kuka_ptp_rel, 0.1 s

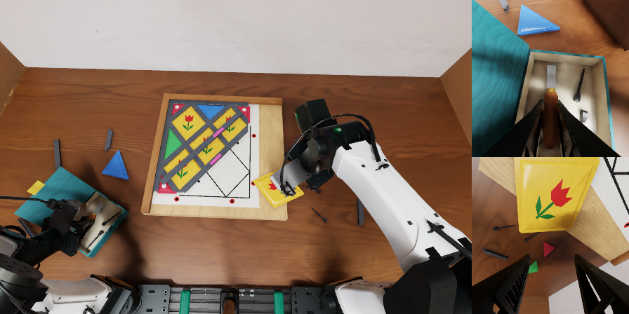R joints 17 90 71 -60 4 -111, 312 -181 137, 21 -2 -98, 79 59 16, 64. L joints 65 94 35 -32 41 91, 189 401 22, 58 -27 -77, -42 -91 0, 18. Camera 48 -1 751, 43 -1 -90, 1 -100 2

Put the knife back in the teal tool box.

R: PTP_REL {A1 -0.13, A2 1.66, A3 0.19, A4 -0.03, A5 -0.15, A6 0.09}
R: GRIP(64.5)
L: GRIP(30.7)
